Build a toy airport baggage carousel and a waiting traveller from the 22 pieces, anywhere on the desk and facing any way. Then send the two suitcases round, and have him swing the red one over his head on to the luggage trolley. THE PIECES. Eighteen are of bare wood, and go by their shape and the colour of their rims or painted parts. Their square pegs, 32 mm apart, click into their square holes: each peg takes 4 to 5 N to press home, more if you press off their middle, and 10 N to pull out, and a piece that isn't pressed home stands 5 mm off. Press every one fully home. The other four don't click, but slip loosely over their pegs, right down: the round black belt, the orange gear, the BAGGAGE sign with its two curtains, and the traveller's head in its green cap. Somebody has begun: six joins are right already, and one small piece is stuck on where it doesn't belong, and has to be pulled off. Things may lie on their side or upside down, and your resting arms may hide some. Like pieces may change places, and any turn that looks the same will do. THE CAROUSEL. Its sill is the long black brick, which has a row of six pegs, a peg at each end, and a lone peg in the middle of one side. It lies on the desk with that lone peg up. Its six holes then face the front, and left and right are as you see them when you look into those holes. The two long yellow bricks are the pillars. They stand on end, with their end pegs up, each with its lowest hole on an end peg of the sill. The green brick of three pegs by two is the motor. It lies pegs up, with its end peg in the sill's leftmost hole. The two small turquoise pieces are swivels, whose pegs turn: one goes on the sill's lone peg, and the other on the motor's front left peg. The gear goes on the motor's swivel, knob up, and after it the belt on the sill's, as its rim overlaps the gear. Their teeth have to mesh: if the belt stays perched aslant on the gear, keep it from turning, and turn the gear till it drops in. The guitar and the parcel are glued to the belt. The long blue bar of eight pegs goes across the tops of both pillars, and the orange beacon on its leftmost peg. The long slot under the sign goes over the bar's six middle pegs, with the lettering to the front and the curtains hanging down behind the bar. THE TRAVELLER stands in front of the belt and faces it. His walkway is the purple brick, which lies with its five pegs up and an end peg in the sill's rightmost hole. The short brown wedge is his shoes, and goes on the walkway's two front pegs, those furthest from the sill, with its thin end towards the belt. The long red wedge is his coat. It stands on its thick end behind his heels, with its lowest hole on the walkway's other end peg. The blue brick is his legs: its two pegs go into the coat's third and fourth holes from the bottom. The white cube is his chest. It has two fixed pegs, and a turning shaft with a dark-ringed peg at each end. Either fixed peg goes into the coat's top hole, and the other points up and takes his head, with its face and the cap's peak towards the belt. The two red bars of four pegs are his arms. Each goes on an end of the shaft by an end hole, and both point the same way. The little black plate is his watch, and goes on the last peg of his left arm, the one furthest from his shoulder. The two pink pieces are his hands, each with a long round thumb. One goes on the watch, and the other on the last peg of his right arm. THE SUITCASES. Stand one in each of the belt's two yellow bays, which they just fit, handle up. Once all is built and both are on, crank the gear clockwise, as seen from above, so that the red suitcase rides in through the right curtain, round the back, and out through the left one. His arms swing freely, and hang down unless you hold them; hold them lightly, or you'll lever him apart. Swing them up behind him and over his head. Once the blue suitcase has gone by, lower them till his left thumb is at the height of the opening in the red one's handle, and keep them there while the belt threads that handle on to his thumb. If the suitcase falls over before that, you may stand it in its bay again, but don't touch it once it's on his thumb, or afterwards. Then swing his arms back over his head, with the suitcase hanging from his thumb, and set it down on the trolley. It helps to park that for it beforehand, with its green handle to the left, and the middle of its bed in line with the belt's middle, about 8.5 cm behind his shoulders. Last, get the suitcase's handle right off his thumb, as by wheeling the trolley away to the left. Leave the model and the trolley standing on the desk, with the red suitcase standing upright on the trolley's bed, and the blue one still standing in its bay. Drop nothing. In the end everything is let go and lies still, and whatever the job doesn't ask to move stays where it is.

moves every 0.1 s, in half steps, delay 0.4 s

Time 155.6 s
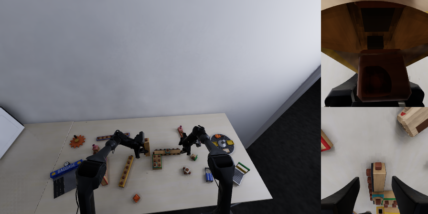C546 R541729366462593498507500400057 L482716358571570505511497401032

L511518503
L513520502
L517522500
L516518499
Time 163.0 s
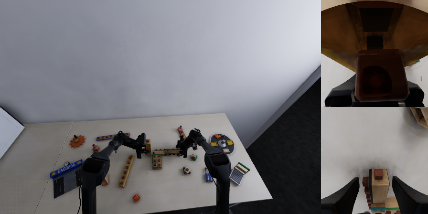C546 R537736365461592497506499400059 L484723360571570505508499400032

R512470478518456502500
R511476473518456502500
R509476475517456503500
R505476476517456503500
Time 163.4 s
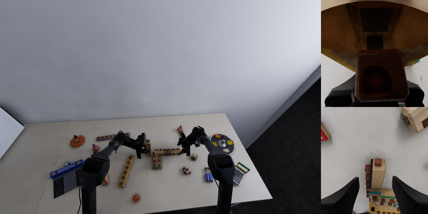C546 R539727364459591498519506402059 L484723360571570505508499400032

R505476476518456505500
R504478475520456503500
R502478476521458505500
R503480477521458505500
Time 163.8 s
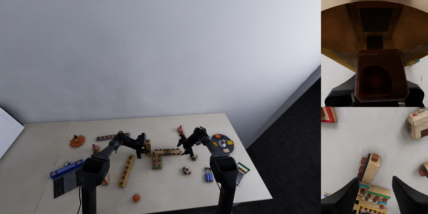C546 R540724360459591497542516411059 L484723360571570505508499400032

R502480479521458505500
R502480482521458505500
R503482483523458503500
R502482484524458505500
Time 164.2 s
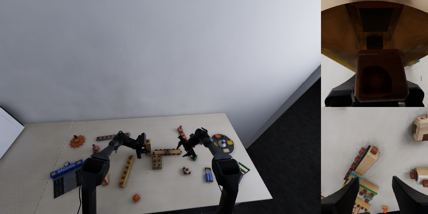C546 R539722355457590496562526426059 L484723360571570505508499400032

R502484484524458505500
R502484487524458505500
R502486490524460505500
R503488494524460505500
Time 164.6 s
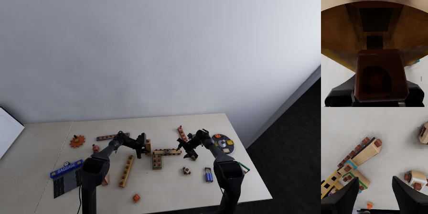C546 R539720352455589495576536446059 L484723360571570505508499400032

R502488496524460505500
R501488499524460505500
R500488500527458505500
R500490500527458505500
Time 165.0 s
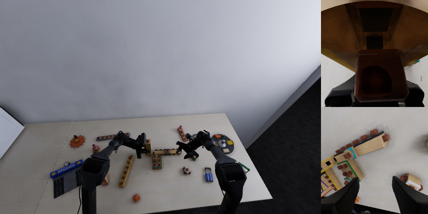C546 R538719349453588495585543470059 L484723360571570505508499400032

R499494501525460506500
R500494506525460506500
R500494508527460505500
R498496510527460505500
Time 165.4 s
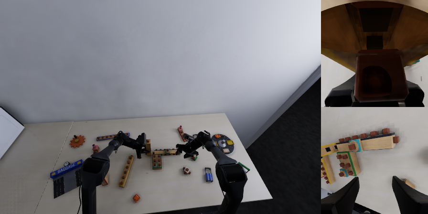C546 R537718348452587495587548496059 L484723360571570505508499400032

R498498513527460505500
R498500516525460506500
R498502518525460506500
R498502521527460505500
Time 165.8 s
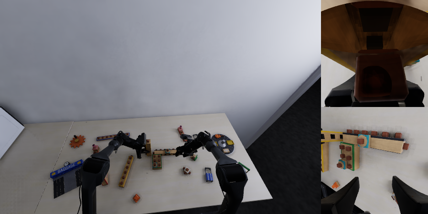C546 R536718348450586495584550523059 L484723360571570505508499400032

R497502523527462505500
R496504525527462505500
R495506527527460505500
R495508530528460506500
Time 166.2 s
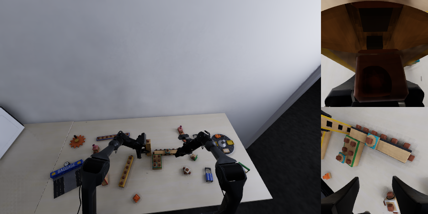C546 R535718350448585495574548547059 L484723360571570505508499400032

R495508530528460506500
R495508530528462506500
R495508530528462506500
R496510531528462506500
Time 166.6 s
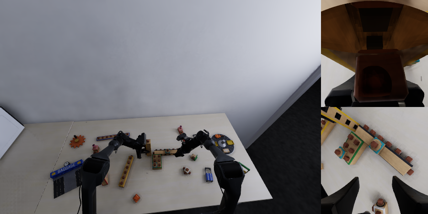C546 R534720353446584495559542569059 L484723360571570505508499400032

R496510531528462506500
R496510531528462506500
R496510528528462506500
R495512527528462506500
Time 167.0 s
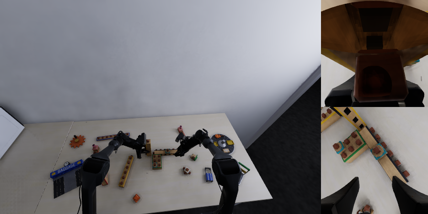C546 R532722356444583496541532585059 L484723360571570505508499400032

R494512525528462506500
R494512525528464506500
R492512524527466505500
R489514521523472503500
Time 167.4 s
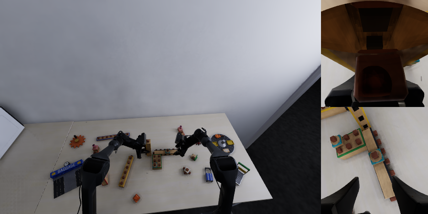C546 R531724360442582496521519596059 L484723360571570505508499400032

R490516518520478503500
R490514515514484503500
R490512512510490502500
R488510511506494500500
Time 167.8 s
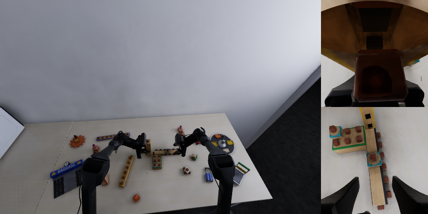C546 R530727363441580496501506600059 L484723360571570505508499400032

R488512508
R487512507
R490510507
R493506507
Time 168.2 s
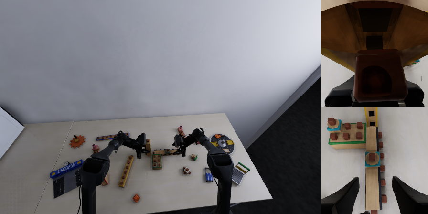C546 R528729364440580496495501600059 L484723360571570505508499400032

R497502506
R498502504
R498500504
R498500504
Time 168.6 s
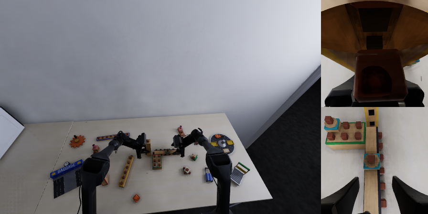C546 R527731364440580496494500600059 L484723360571570505508499400031

R498500504
R498500504
R498500504
R498500504
R498500504
R498500504
R498500504
R498500504
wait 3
R490512498
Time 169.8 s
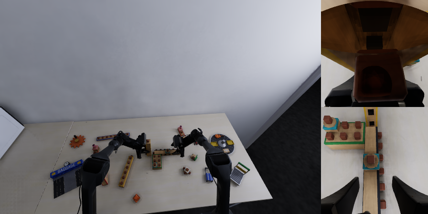C546 R527731365440580496494500600059 L484723360571570505508499400031

R482524498
R479530495
R486524494
R490520493497502500500
R490518493
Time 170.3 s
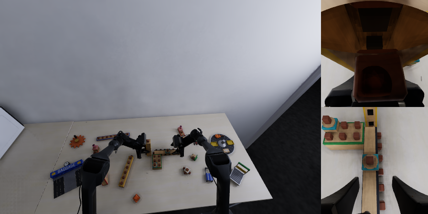C546 R525732365440580497494499600059 L484723360571570505508499400031

R490520493
R490520493
R492518491
R495518491
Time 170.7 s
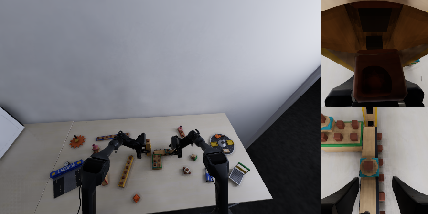C546 R523735365440580497494499600059 L484723360571570505508499400031

R495518491
R496514493
R497510491
R500506492
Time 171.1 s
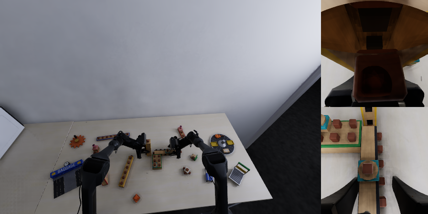C546 R521737365440580498495499600059 L484723360571570505508499400031

R502504493
R502504493
R502504493
R502504493497500500471
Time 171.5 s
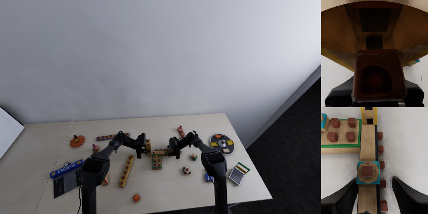C546 R520739365440580497495499600059 L484723360571570505508499400031

R502504493497500500471
R502504493497500500484
R502504493497500500487
R502504493497500500487
R502504493497500500487
R502504493
